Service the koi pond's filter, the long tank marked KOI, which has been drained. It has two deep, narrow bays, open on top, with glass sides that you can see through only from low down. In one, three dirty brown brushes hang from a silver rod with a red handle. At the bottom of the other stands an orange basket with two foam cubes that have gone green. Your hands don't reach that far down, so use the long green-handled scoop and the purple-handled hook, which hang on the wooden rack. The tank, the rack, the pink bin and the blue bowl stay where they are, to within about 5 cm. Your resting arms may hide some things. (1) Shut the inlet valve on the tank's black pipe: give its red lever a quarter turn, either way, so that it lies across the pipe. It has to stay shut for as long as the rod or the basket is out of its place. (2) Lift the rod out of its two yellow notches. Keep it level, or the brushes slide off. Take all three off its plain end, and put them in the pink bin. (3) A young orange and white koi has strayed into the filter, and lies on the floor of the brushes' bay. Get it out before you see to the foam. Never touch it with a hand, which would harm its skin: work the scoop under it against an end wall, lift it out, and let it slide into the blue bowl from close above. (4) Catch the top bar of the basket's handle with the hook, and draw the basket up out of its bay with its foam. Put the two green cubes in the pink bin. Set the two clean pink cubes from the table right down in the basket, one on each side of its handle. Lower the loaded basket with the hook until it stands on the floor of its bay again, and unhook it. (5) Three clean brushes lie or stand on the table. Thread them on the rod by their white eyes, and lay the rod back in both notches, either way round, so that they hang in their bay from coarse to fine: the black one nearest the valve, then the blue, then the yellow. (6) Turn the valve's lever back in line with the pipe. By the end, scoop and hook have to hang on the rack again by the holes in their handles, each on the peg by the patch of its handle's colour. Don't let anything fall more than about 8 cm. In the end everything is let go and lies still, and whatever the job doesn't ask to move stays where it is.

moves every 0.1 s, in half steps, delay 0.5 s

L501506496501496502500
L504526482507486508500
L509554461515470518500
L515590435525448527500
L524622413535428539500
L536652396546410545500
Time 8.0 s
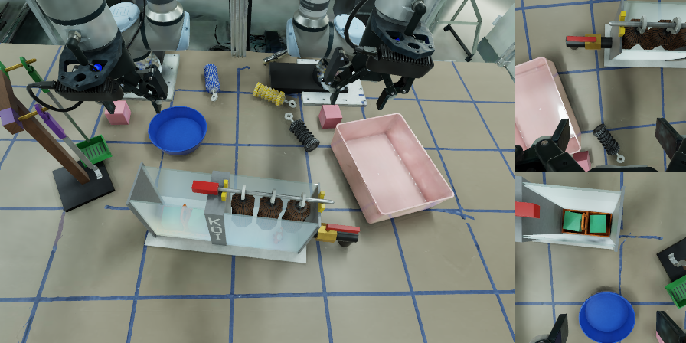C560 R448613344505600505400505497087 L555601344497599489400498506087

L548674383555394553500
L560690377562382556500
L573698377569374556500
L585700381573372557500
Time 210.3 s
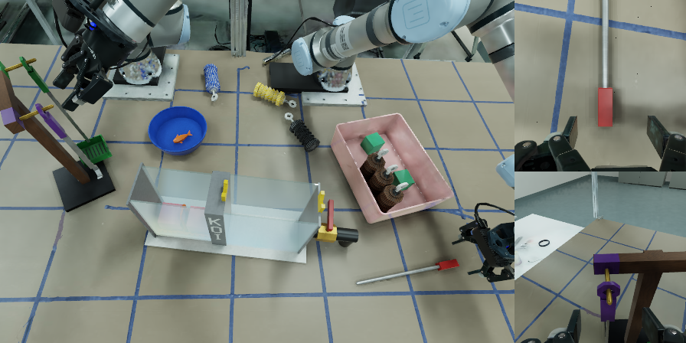C560 R413605345430555455446500584065 L649682291487599498480499598073

L494542496
L495546498
L495546498
L494550500
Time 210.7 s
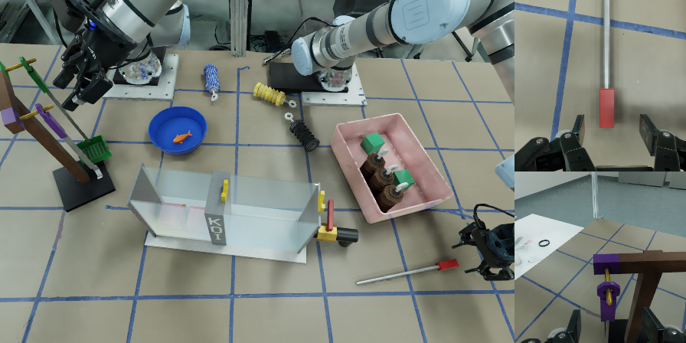C560 R413605345430555455446500584065 L649684291487599497480500598054

L494552500
L494542500
L494542502
L494540502
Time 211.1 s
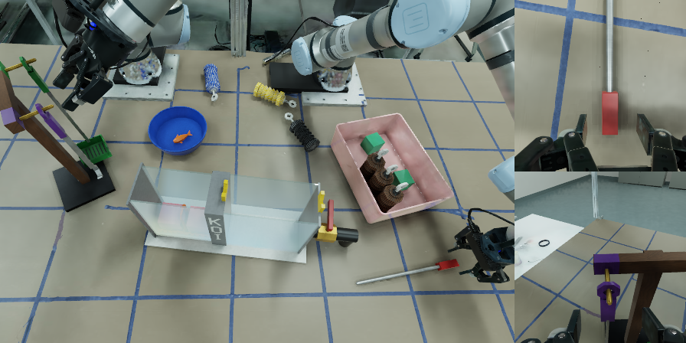C560 R413605345430555455446500584065 L649688290487599497481500598054

L496532501
L496526501500500500460
L498518501500500500460
L499512503500500500460
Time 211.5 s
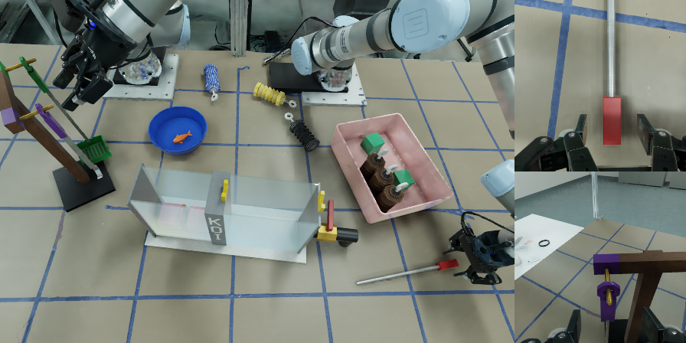C560 R413605345430555455446500584065 L648693290487599497481500598054

L499510503
L499508503501500502460
L499508503501500502474
L499508503501500502480
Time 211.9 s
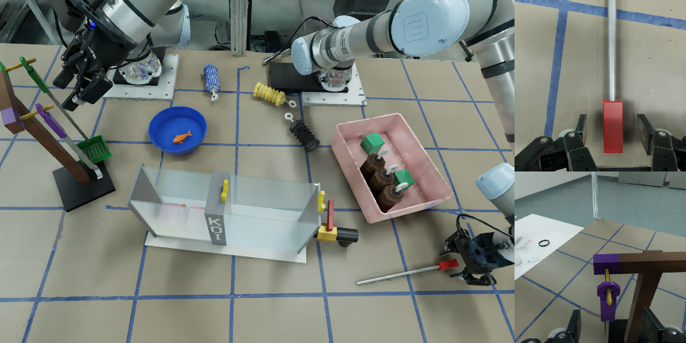C560 R413605345430555455446500584065 L648696290487599497481500598054

L499508503501500502480
L499508503502500499480
L501508502
L501508502
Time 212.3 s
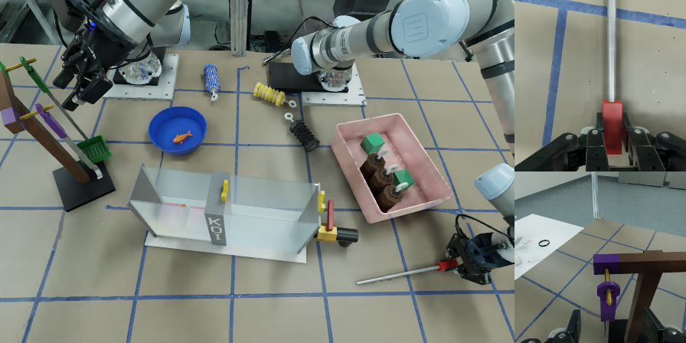C560 R413605345430555455446500584065 L647696290487599497481501598020

L501508502
L501506502
L499494503
L499484503
L499464503
L501444502
L502438499
L502442499
L502458499
